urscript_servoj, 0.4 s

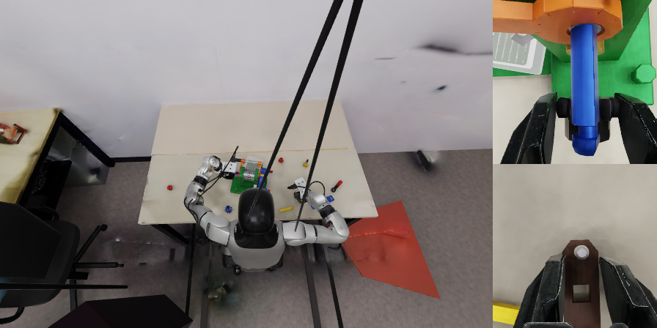R joints -6 -74 6 -25 70 56 2, 249 -223 37, 44 24 -86, 47 -88 0, 24. L joints -62 55 -41 19 -12 6 -81, 330 114 101, 3 -56 -83, -97 19 -16, 39. Camera -179 24 1119, 49 2 -87, 1 -100 -1
servoj([-0.1109, -1.2960, 0.1034, -0.4318, 1.2257, 0.9769, 0.0308]) # right
rq_move(181) # right
servoj([-1.0814, 0.9594, -0.7203, 0.3397, -0.2112, 0.0988, -1.4119]) # left
rq_move(134) # left

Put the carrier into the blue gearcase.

servoj([-0.1340, -1.1941, 0.0405, -0.3306, 1.3763, 0.9606, 0.1076]) # right
rq_move(255) # right
rq_move(255) # left
